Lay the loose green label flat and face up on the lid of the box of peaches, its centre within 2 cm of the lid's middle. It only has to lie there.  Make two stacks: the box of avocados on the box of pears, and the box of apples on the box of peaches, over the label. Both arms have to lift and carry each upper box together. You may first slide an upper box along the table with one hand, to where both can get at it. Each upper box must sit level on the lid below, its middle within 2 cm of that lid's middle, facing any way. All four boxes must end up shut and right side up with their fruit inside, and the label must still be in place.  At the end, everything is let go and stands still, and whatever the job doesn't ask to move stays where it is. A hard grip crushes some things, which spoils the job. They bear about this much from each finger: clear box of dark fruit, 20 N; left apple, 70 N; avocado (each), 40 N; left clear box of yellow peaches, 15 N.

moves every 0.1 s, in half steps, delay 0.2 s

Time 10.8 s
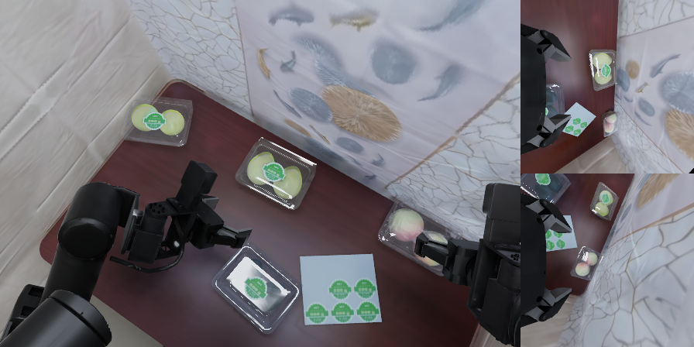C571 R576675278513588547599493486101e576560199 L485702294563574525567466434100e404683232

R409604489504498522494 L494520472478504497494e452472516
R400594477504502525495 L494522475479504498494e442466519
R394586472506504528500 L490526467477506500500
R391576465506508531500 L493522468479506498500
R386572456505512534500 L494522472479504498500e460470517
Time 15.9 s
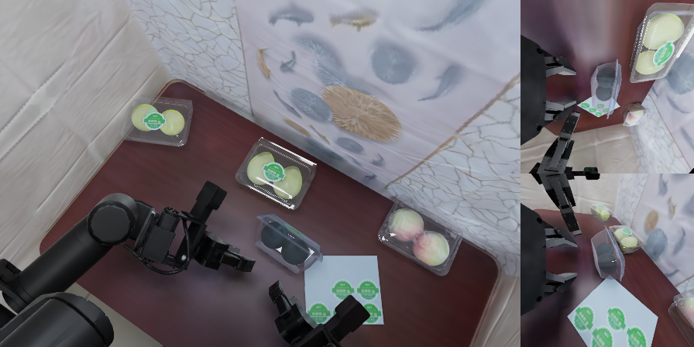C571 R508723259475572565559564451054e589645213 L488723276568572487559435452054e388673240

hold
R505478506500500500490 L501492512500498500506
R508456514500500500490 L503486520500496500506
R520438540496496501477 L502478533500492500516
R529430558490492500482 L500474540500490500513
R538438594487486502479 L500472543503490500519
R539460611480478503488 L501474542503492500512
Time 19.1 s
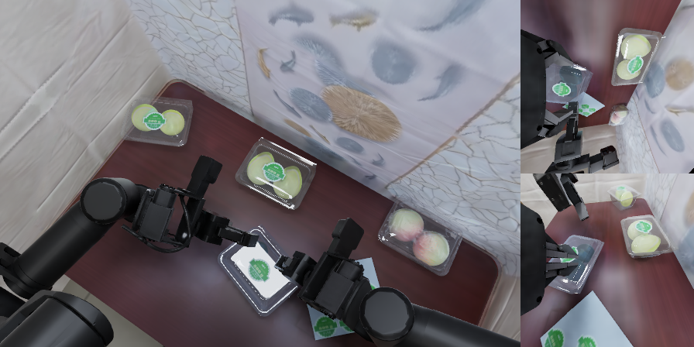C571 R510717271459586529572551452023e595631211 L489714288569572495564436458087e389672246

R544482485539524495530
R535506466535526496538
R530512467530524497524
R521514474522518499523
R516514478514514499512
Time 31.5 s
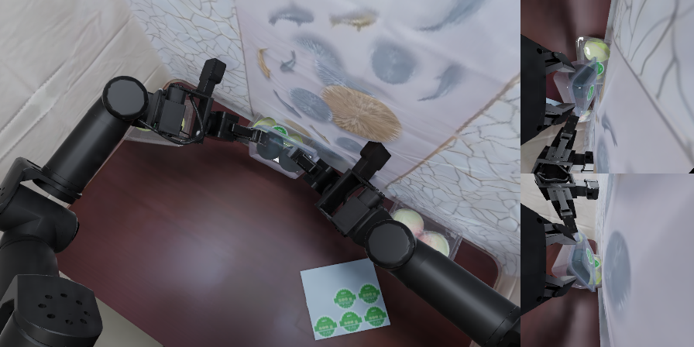C571 R518705330457557570562575476069e583637225 L497706341580560498555425462069e405662284

R501516502503496510505 L504508509500500490505
R502516499502496506500 L502508509501500494500
R500512497 L500506507
R501512494 L498504507
R500510493 L498502507
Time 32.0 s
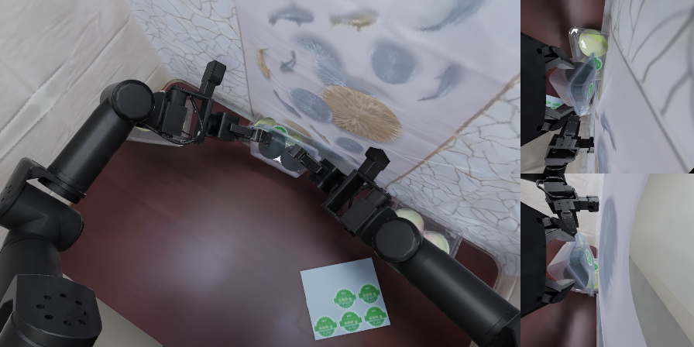C571 R519706332451550571557580482077e582639225 L499707341585553496548421461077e407662284

R500510493 L498504507
R500510493 L498504507
R502506496 L498502504
R503502498 L498500504
R504502499
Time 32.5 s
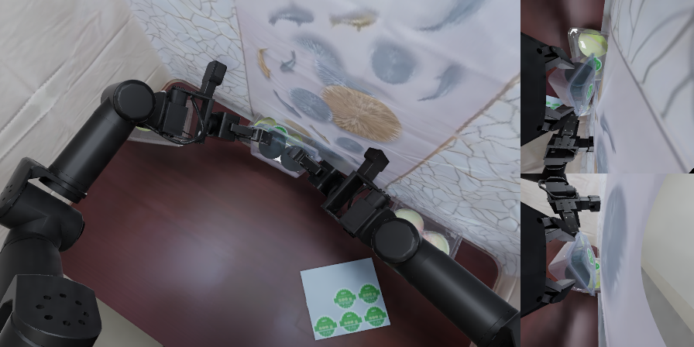C571 R518707331450551570557580482077e582640225 L499707342584553496548421461077e407662284

hold
hold
hold
hold
hold
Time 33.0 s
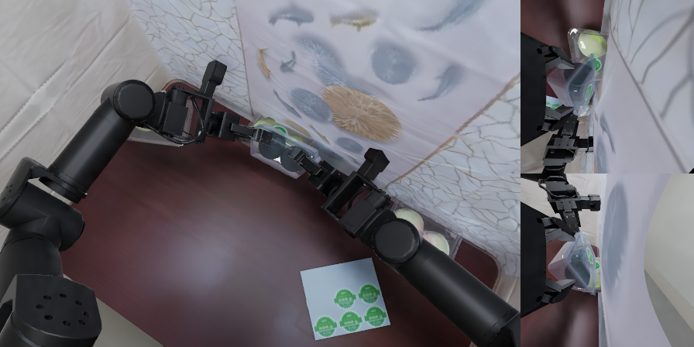C571 R518707331450551570557580482077e582640224 L499707342584553496548421461077e407662284

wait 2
R497500502 L502500499
R494500505 L506500498
R489500506 L511500494500502497500
R488500504 L512500493
R485498504502500499500 L516500491
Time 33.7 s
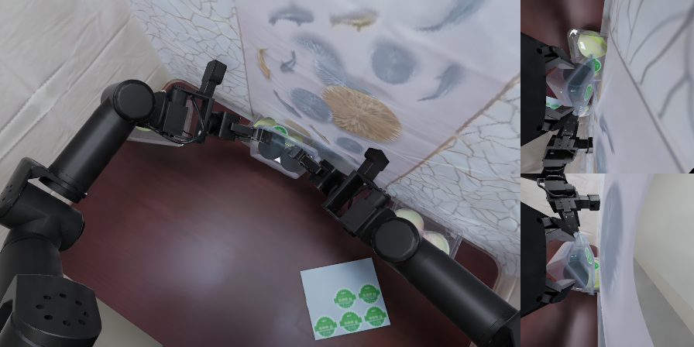C571 R519707332451551570557580481077e582640225 L499707342584554497548422461077e407662284

R482498503 L519500488
R481498502 L516498488
R482498499 L515498486
R483498498 L515498486
R483498498 L515498486
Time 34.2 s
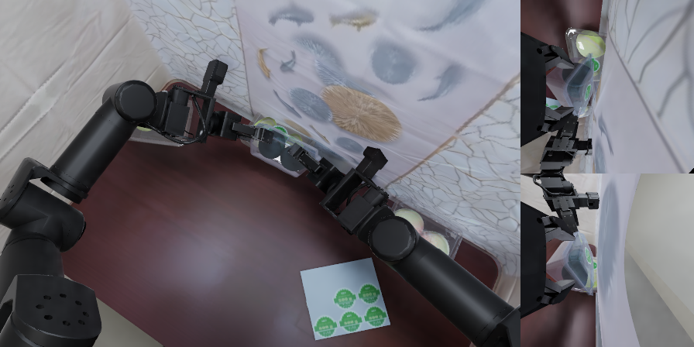C571 R519708333453552571558579481079e581640225 L500708343584554498549422461078e407662284

R483498498 L515498486
R483498498 L513498488
R483498498 L513498488
R483498498 L514498485
R483498498 L514498485
R483498498 L512498486
R483498498 L512498486498504494500
R483498498 L512498486499504496500
R483498498 L512498486
R483498498 L512498486
R483498498 L512498486
R483498498 L512498486
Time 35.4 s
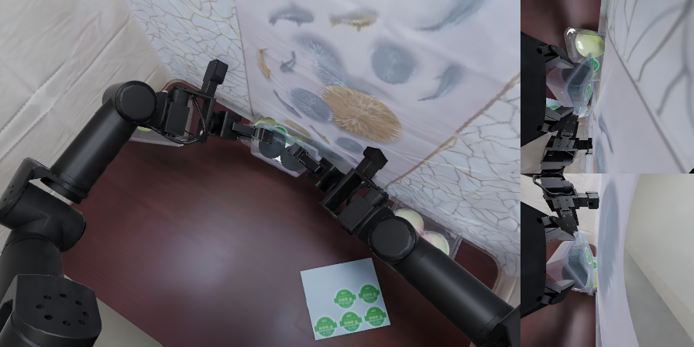C571 R519708333453552571558579481079e581640225 L500707343584554498548422460079e407663284

R479498498 L515498484
R477498500 L518498484
R477490500 L517490482496502495500
R479482498 L517482482496504495500
R476474495 L516474481496504495500
R475464494 L514466479496504495500
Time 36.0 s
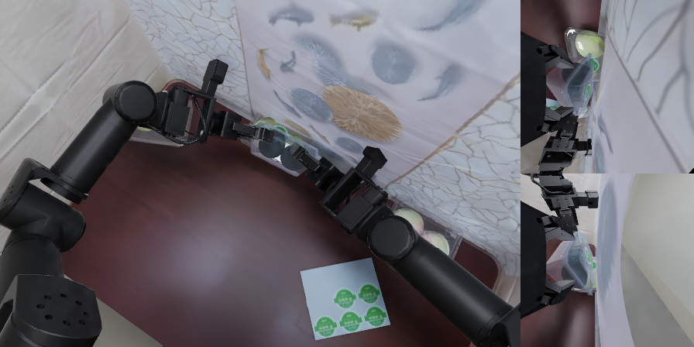C571 R519707333453552571558579480080e581639225 L500707343584555498549423460079e407662284

R475460494 L513462480498504494500
R472458493 L510466480498504494500
R472468496 L511478482498504494500
R474478499 L512488483499504496500
R474484499 L514492485498504497500
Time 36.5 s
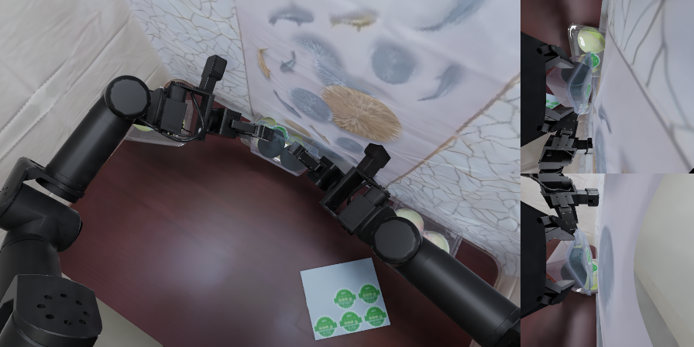C571 R518703332454553571559578480080e583638224 L500701342584554498549422460079e406662284

R474484499 L514492485496504495500
R477484500 L514492485498504494500
R477484500 L515492486498504494500
R477484500 L515492486498504494500
R476484501 L514492485496504495500
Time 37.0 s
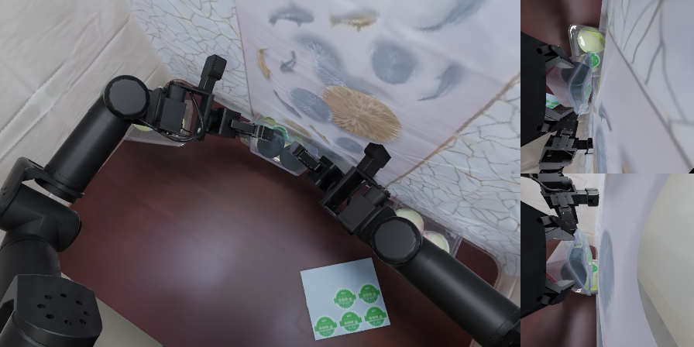C571 R518703332454553571559578480080e583637224 L500701341584554498549422460079e406662284

R476484501 L514492485
R476484501 L515492486
R476484501 L515492486
R477484500 L515492486
R477484500 L514492485
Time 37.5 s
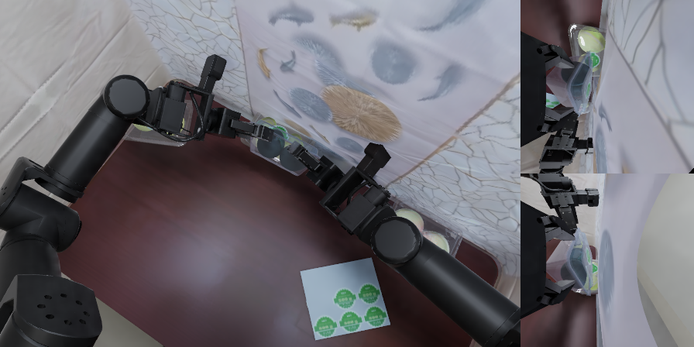C571 R518703332454553571559578480080e584637224 L500701341584554498549422461079e405662283

R472482489 L509490476
R466480478 L503490465
R458480464 L497488450
R455480454502496503500 L493488440
R451484445501496504500 L490492430499504496500
R450486440501494504500 L487496427499504496500
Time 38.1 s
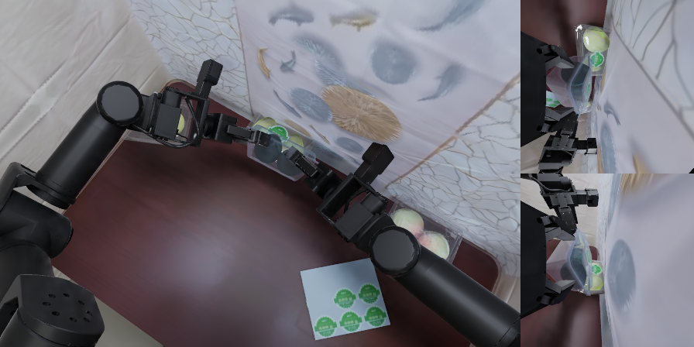C571 R515701324455553572559578479080e586638220 L496700334584554498549423460079e399663278

R448494434502494503500 L487502420496504495500
R448500431504494505500 L486508418495504496500
R449508429502494506500 L486516415495504496500
R451512432501494504507e503510488 L487518417496504495500
R453520438501494504500e500512493 L489526423496504495500
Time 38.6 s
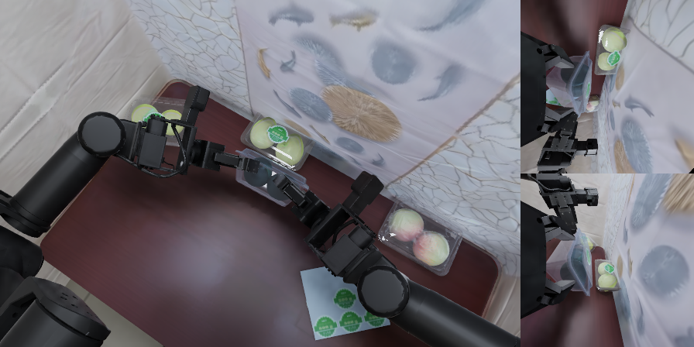C571 R509703310455553572559578479080e590641215 L491702320584555499550423460080e390664267

R455526444502494503500 L491532429495504494500
R458532451504494505509 L497538437495504494500
R462536456502494506500 L500542440496504495500
R464538462504494505500 L503542445496504495500
R463540465502496503500 L505542446494502495500e504520459
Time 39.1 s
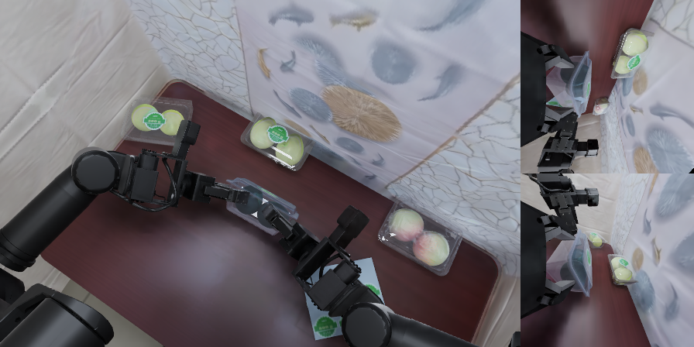C571 R504714298454553571558578479082e589646212 L486713308584555498549423459080e385666255

R464534472501496504514 L508536454494502495504e506518465
R467526480504494505500 L508530461495504494500
R472518489504494505496 L510522473496502495500
R478518491501498502487 L507520482
R477510490501498502489 L506512481
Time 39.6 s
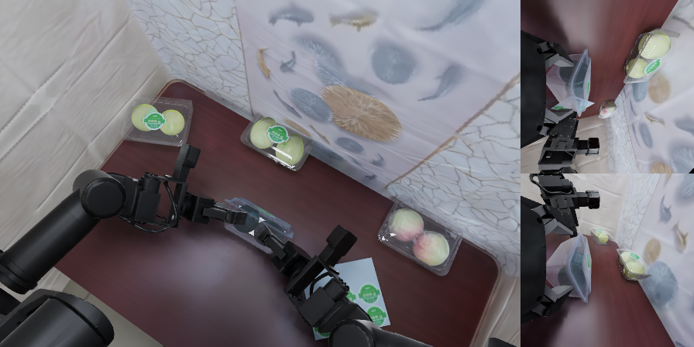C571 R501724292453552571558579480094e586652210 L485723300584554497549422460085e385669248

R472504486502496503495 L506508471496504495500
R470502477501494504500 L502506463496504495500
R467502472501494504500 L499506458495502496500
R468498471 L497506460495502496500
R468500471500496503506e494504505 L497506460495504496500
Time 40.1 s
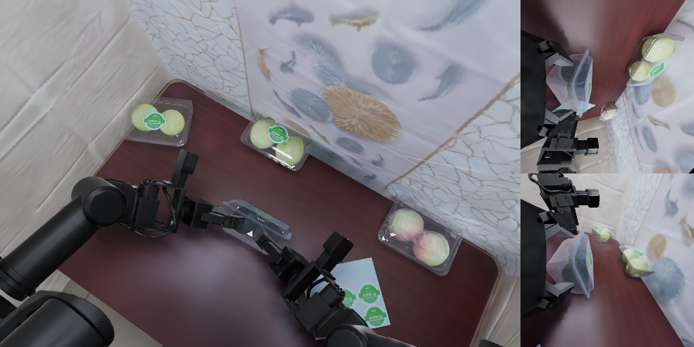C571 R500726290454552572558579481087e585655210 L484726299585553499548423459086e385669246

R476498481e494500509 L502504469
R480496490 L504500479
R484494495 L507498482
R482494496 L508500484
R482494496 L506500485
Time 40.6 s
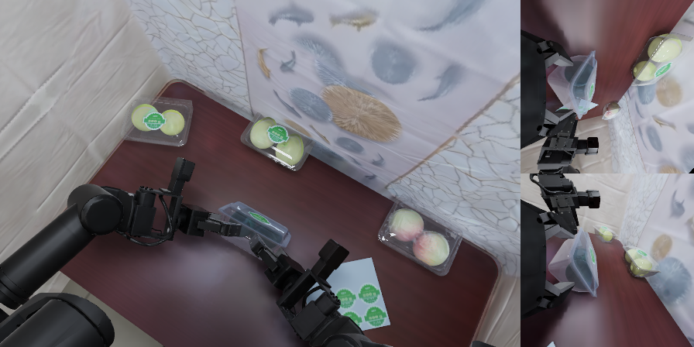C571 R498727287454552571559579480086e584655210 L483727295585553497548422459086e383668242

R482494496 L506498485
R484494495 L508498484
R484494495 L508498484
R482494496 L506498485
R482494496 L506498485
R484494495 L508498484
R484494495 L508498484
R482494496 L506498485
R482494493504496502500 L507500482500502497500
R480494490507496500500 L504500479504502495500
R478496487512496496500 L502500476508502491500
R475496484518496494500 L500500473512502489500
R474498479521496492500 L499502468515500486500
R473500478523496490500 L496502465519500486500
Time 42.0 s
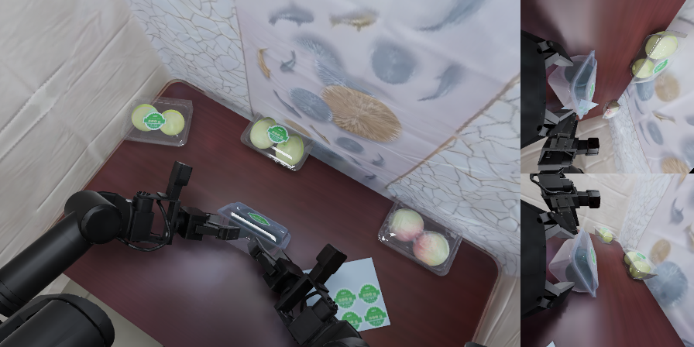C571 R497727285456548576562577487085e582658210 L482727294587549501544424452086e382667238

R472502476523496490500 L495506464521502484500
R474504475524496489500 L497506462521502484500
R474506475526496488500 L498508464519502486500
R474508475526498488500 L498510464520502483500
R473510478524496489500 L496512465518502484500
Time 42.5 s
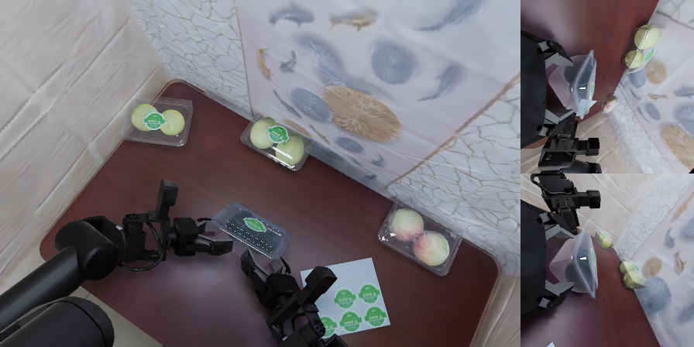C571 R494728281461535585571570504085e576665209 L479728289592537511535432436086e381666226

R473510478522496489500 L498514467518502487500
R474512479520496490500 L499514468518502487500
R477512480520496490500e468536471 L500514470515502486500
R486506481511496494500e489524468 L498510477507502492500
R495500484 L495504486
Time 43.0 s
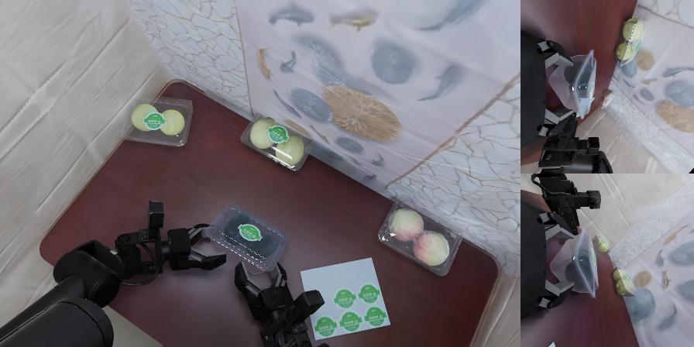C571 R492731277464521591579558518085e569672206 L477730285596522517527443422086e384667219

R506494485 L488498494
R510492483 L478496501
R520494483 L473498508
R525494484500500500514 L470498510
R532480489495504504500 L470480517494496502500
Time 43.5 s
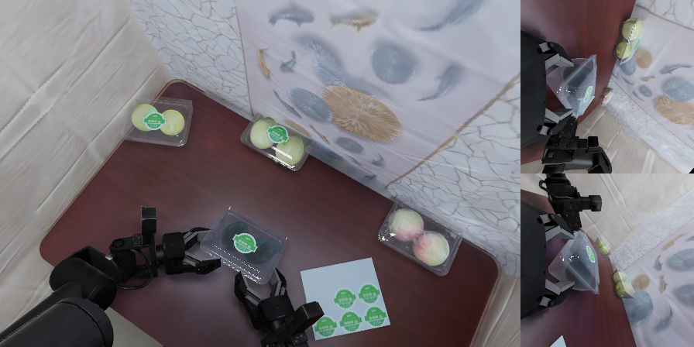C571 R494730272462520590579559520085e572672201 L472730285596521516525442422084e382665218

R534464492492506506496e545474486 L474464525489494506500
R534440509487510510488e554458495 L487440532483492508500
R535422523481514514490 L497424540479490508500e469464506
R535422556482514516500 L511432562480492510500e484488529
R539438578484514515500 L519448588483490510500
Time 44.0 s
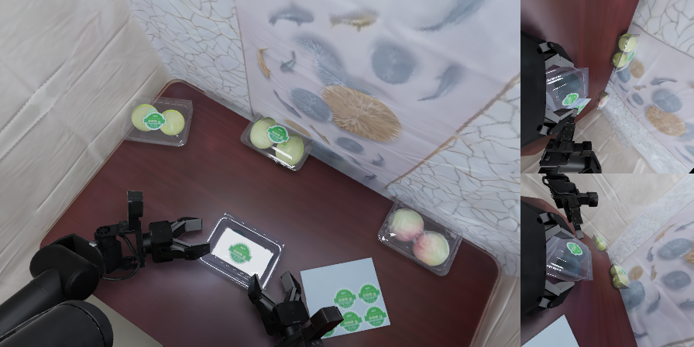C571 R502721272468528590576565507083e580666201 L468719292594528519534434433084e378661222

R539460601487512512500 L530468610486492508500
R537482615490508510500 L536488618489494506500
R536488623492508509500 L538498624489494506500
R537490622492510509500 L540498623486492505500
R536488623492510509500 L540496623488492504500
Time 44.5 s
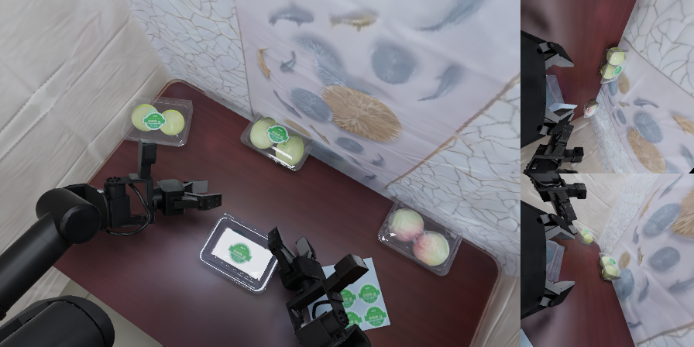C571 R512715297474539588568573488083e585655208 L475714318589539521544428447084e382665241

R537490622489510508500e479472556 L542496621488494504500
R537488622490510510500e473470558 L542496621486494505500e581516607
R536488623492508509500 L541494624486492505500e591506607
R534492612492508506500 L541492614490492503500
R533490603494508505500 L537494602490494503500
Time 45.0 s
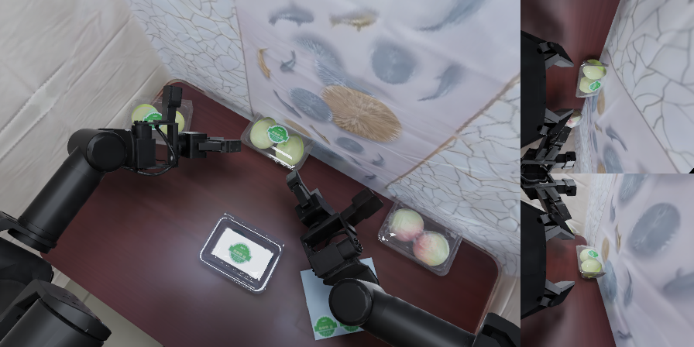C571 R522716327477547585559576474083e580650220 L484715349585547522552424461084e397669268

R522494576494506505500 L531496574491496502500
R517492555497506502500 L525494554494498502500
R508494527 L514498525
R500494510 L508496507
R497498502 L503500498
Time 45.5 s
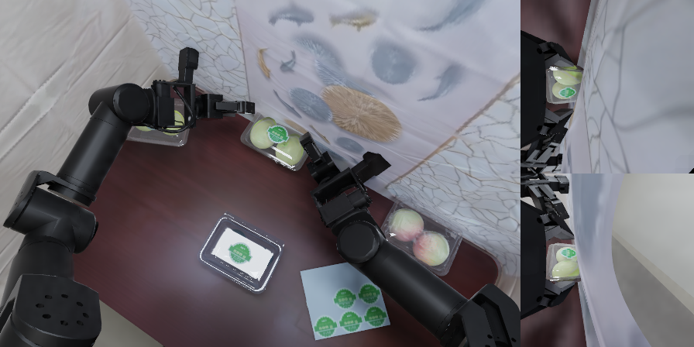C571 R527715344480551584555576467083e572648228 L489715367583551522555423467084e412665284

R497498502 L502502496
R496498501 L503502498
R496498501 L503502498
R496498501
hold
hold
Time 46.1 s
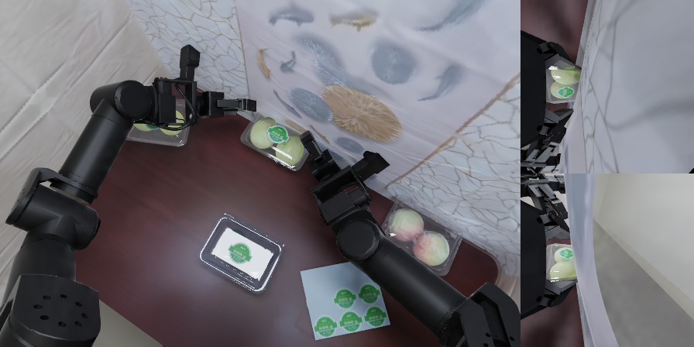C571 R527715344480551584555576467083e571648229 L490715367583551522555423468084e413665285

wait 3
R495520504500500500495 L505520496500500500495
R490540507500500500495 L510540493500500500495
R484558505498500501490 L516552488500500500489
R482560506498500501493 L518554487500500500492
R482550506497500500489 L519548486498500501488
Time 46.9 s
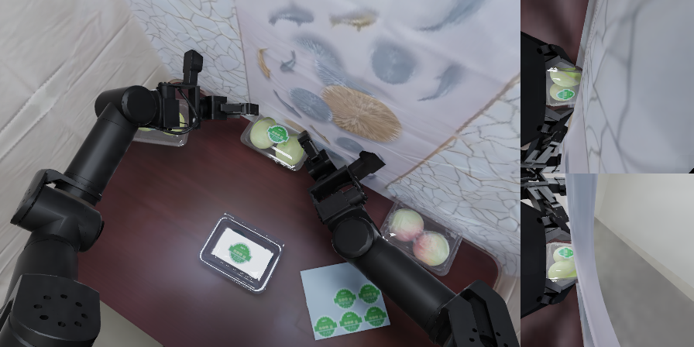C571 R525720346479550584555577468076e567650230 L492721366584550522555423467077e415666284

R485540506497500500492 L518538487498500501492
R492524503499500498486 L508518494500500500486
R497512500500500500489 L502506499500498500490
R502504499498502501485 L498500501500498500485
R499500498500500500489 L500498500499500498489
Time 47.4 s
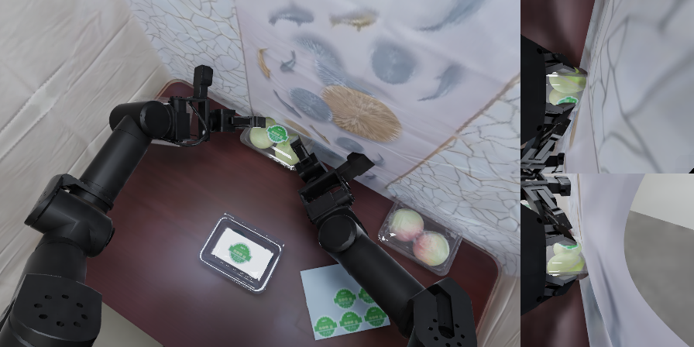C571 R522728347479551584555577467058e559655232 L495728363583551522556424467058e418669283

R496498491500498500493 L502498489500500497493
R492496483 L504496479
R488496471e528512477 L501498464
R485496464e531514472 L499498458
R484498459501496504500 L496498455499498498500
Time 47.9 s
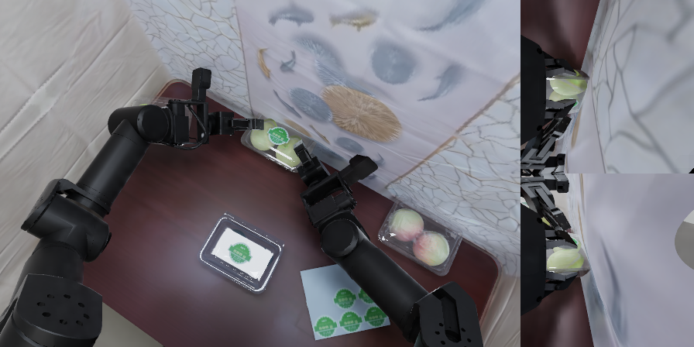C571 R523728344481552583556575467049e562656229 L494728360583551523556424468049e415671280

R483498458 L496498455
R483498458 L497498452
R483498458 L497498452
R483498458501494502500 L498498454499498498500
R483498458501494502500 L498498454e482518453
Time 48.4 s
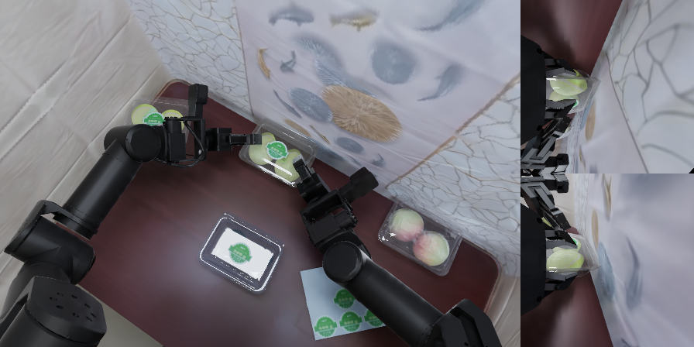C571 R522728333480551583556576467049e570658223 L493728349583551524556424468049e408675270

R486498458 L499498453
R486498458 L498498454499498498500
R486498465500494500500 L498498461
R487498472 L500500467
R489496486501496502530 L501498482500500497530
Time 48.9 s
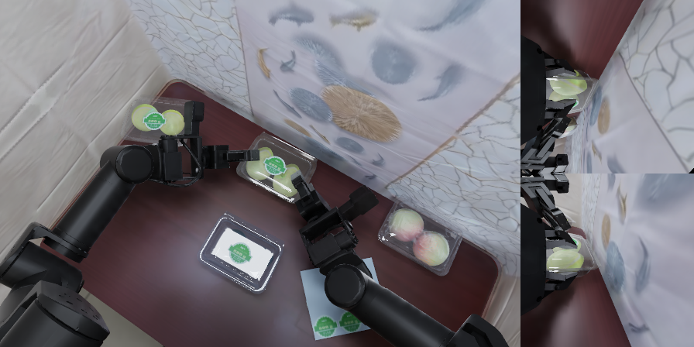C571 R521729323478551583556576468049e575658218 L491729339582552525557424470049e404677261

R489496496501498502530 L504496492500500497530
R497500500500500500520 L500500500500500500520
R500502500500500500505 L497502502500498500505
L497502502
L496502501
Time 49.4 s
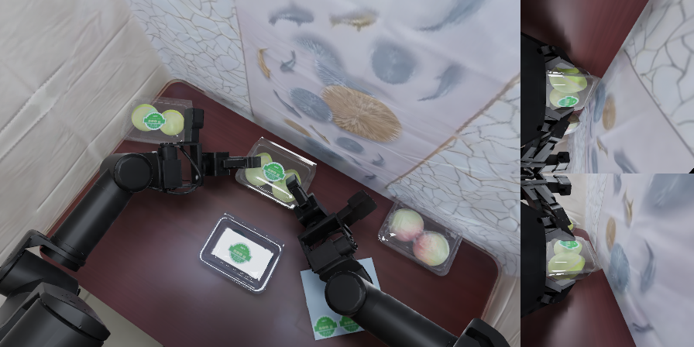C571 R519728322476551583556577470078e576658216 L492728337583550525556423469079e402678258

hold
R511482492 L488484507
R522464486 L477464512
R514454459493494500500 L458456484496508508500
R497452430486488501500 L448458451491514514500
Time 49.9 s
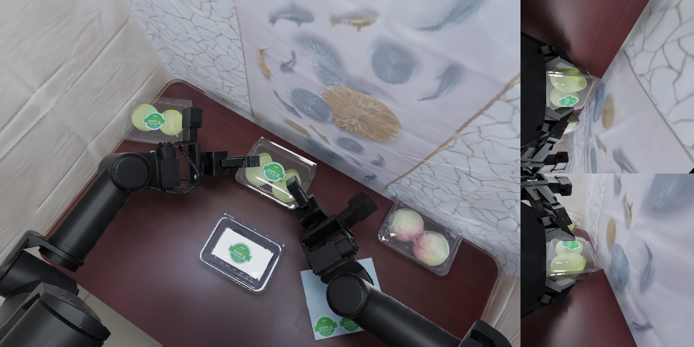C571 R521725320475551582556577469078e580656214 L490725338583550525556423470079e400676258

R473464405478480501500 L446470418490520520500
R456478393476476501500 L449482396487524522500
R451482389473476500500 L450488387485526524500
R452484386473476500500 L448488389485526524500e457466483
R457482400478478501505 L454490399487524520505e460464487
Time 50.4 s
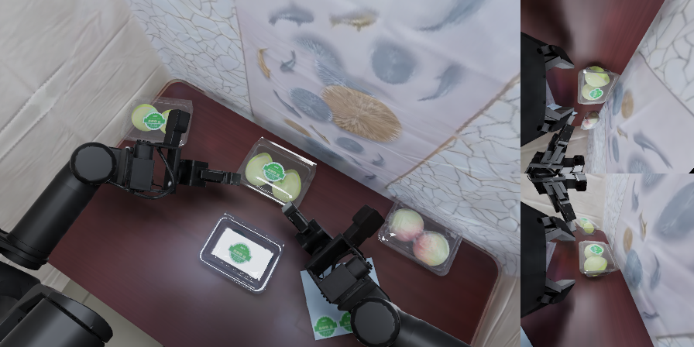C571 R514718296463566565562570464078e591647207 L478717316575566504563429468079e388668256

R461486409478480501505e519464496 L458490411488520517505
R472490433483486500500e511470502 L467494432491514514500
R482492453489488498500 L475498451494510512500
R494498475494494499500 L488500474496506505500
R500498493 L497500492e491486504
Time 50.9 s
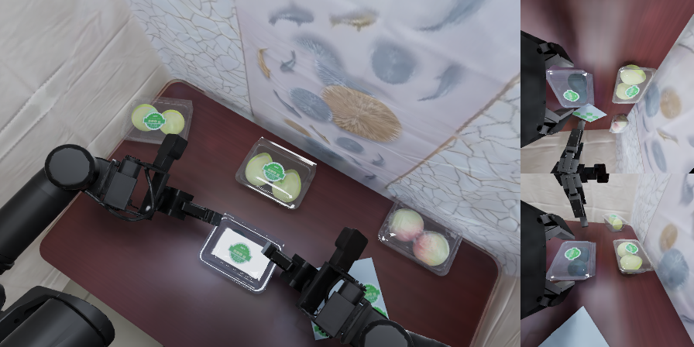C571 R504715275453575546567564463083e596640205 L469715295564575485567435464083e380660254

L498500501e494488505
L496502498
hold
hold
hold
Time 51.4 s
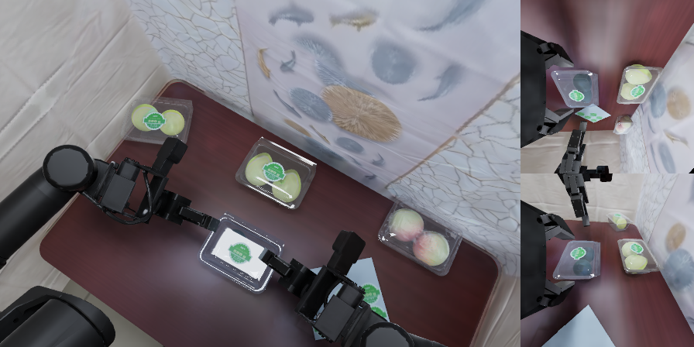C571 R504714274453575546567564463083e596640205 L468715294564575484567435464083e379659254

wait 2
R497518500500500500495 L505516496500500500495
R493534500500500500495 L507534492500498500495
R487550500498498501488 L512546486500498500488
R484556499498498501491 L514552485500498500491
R483552500500498500487 L519546486499498498487e511516492
R481546502500498500491 L520540487499500498491e510514497
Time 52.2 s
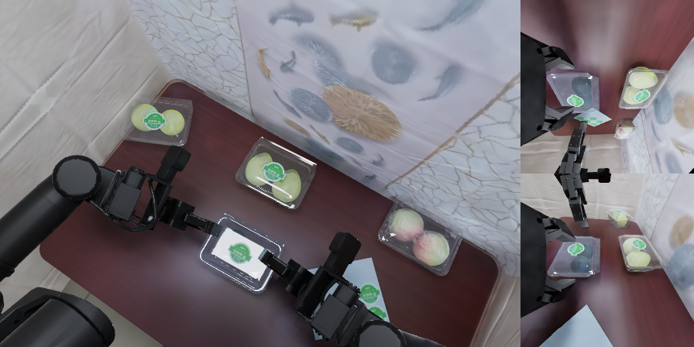C571 R502724275453575545568564464070e593644207 L470725292564576486568436464070e381663251

R482536506498500501488 L516532488500502500488
R482530506498500501492 L517526490499500498492
R488516504500500500487 L511514494499498498487
R494506499500500500490 L504504499500500500490
R499502498500500500485 L501500502500500500485
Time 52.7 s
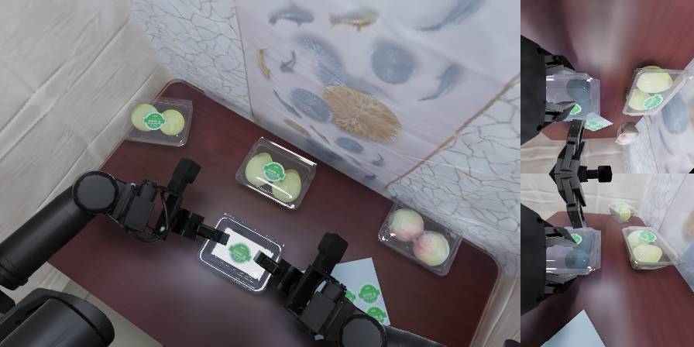C571 R499731276452575545568564464054e589648210 L473731290564575485567435464054e383666250

R499502498500500500490 L501500502500500500490
R497500500500500500493 L502498499500500500493
R497498500498500501493 L502496499500500500493
R497492500498500501493 L503490500499500498493
R497484500 L503484500
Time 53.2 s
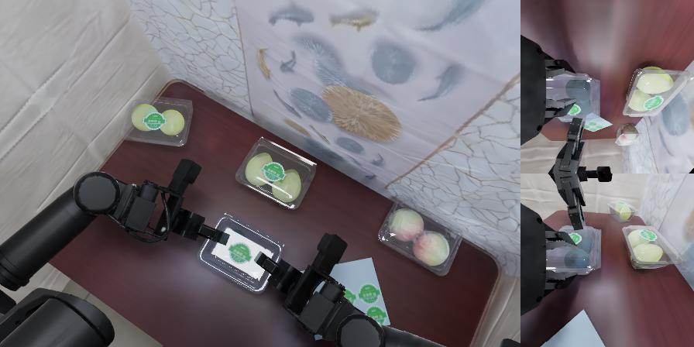C571 R499731276453576545568564463046e589648210 L473731290564576486568436464046e383666250

R499474506501498502504 L507474502499500498504
R502468509 L509468508
R504466515e507474510 L511466512
R505468516500500500490e507474512 L511468514
R501478512502500499504 L509480508
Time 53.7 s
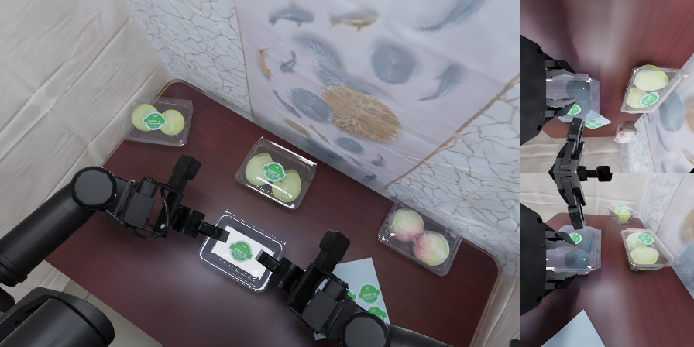C571 R500726277452576544567564463046e590646210 L474727291564576485568436465045e383665252

R498490504 L505490504
R496496501 L504496499
R496496501 L503496498
R496496501 L503496498
R496496501 L503496498
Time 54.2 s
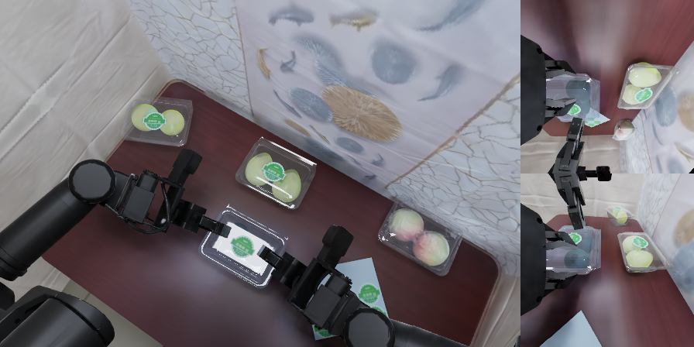C571 R501724279453576545568564463046e591643211 L474724293564576486568436465045e383664255

R496496501 L503496498
R496496501 L503496498
R496496501 L503498498
R496496501 L503498498
R496496501 L503498498
R496498501 L503498498
R496498501 L503498498
R500486510501498502506 L506486508
R504476519 L512476519
R512460536 L521462534
R518452544 L524452542
R524440562 L530440560
R530434573 L536436571
R536438591 L542442589
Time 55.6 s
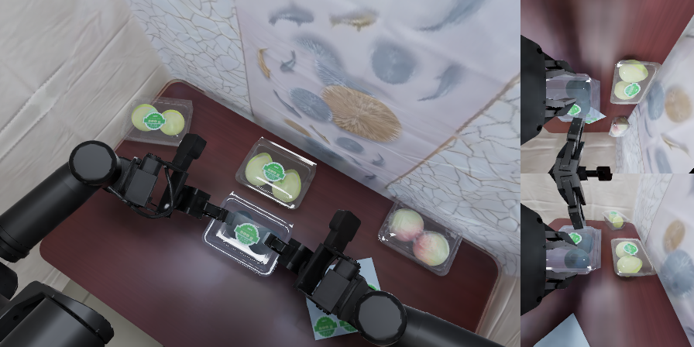C571 R505715287452576544568564463046e592637214 L478715301563576485568436465045e386661264

R539448601 L545450599
R538466607e473460550 L547466605
R539478608e461468555 L546480608
R536488598 L545490596
R532492589 L541492587
